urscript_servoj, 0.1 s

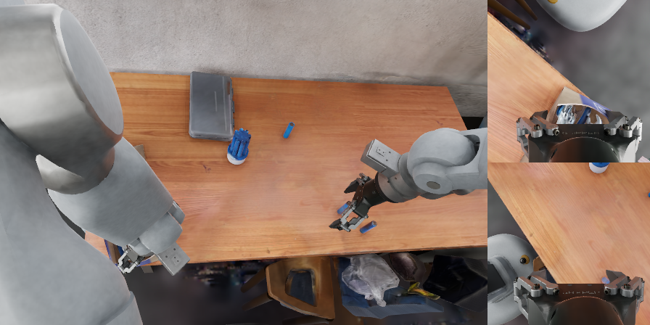R joints -112 -71 47 117 115 -22 -6, 387 -158 163, 9 15 -98, 83 -56 -1, 98. L joints 132 72 -34 -115 -28 14 14, 339 284 23, 6 12 -99, -67 74 5, 95. Camera 150 196 859, 45 -18 -87, -8 -98 16
servoj([-1.9562, -1.2309, 0.8126, 2.0378, 2.0036, -0.3839, -0.1125]) # right
rq_move(9) # right
servoj([2.3095, 1.2533, -0.5919, -2.0045, -0.4836, 0.2420, 0.2409]) # left
rq_move(17) # left

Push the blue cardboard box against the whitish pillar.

rq_move(7) # right
servoj([2.3087, 1.2504, -0.5944, -2.0061, -0.4865, 0.2370, 0.2414]) # left
rq_move(20) # left
